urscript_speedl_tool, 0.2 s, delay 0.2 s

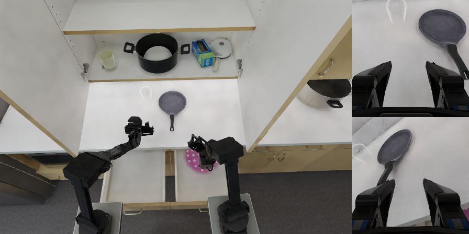R 112 1041 530, -14 33 93, 84 54 -7, 44. L -195 970 584, 6 48 87, 100 -2 -6, 53. Camera 1179, -1 84 54, 100 1 0

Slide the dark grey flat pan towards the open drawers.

speedl(in_tool([0.031, 0.040, -0.030, 0.06, -0.02, 0.38]), a=5) # right
rq_move(89) # right
speedl(in_tool([-0.055, 0.099, 0.038, 0.02, -0.03, 0.04]), a=5) # left
rq_move(59) # left
